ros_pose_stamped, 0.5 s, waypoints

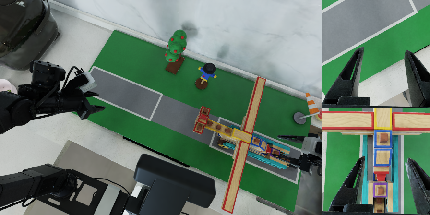R 342 -310 204, 10 68 -72, 100 -5 8, 53. L 278 280 202, 46 -36 -82, -55 -84 6, 49. Camera 179 19 740, 27 10 -96, 35 -94 0
right_pose: {position: {x: 0.3419, y: -0.3096, z: 0.2038}, orientation: {x: -0.662, y: -0.651, z: -0.295, w: 0.227}}
right_gripper: {position: 0.0533}
left_pose: {position: {x: 0.2781, y: 0.2798, z: 0.2022}, orientation: {x: 0.916, y: -0.263, z: 0.282, w: 0.113}}
left_gripper: {position: 0.0488}

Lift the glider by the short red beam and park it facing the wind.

right_pose: {position: {x: 0.3469, y: -0.2234, z: 0.1812}, orientation: {x: -0.654, y: -0.632, z: -0.297, w: 0.290}}
right_gripper: {position: 0.0541}
left_pose: {position: {x: 0.2782, y: 0.2798, z: 0.2022}, orientation: {x: 0.916, y: -0.262, z: 0.281, w: 0.113}}
left_gripper: {position: 0.0498}
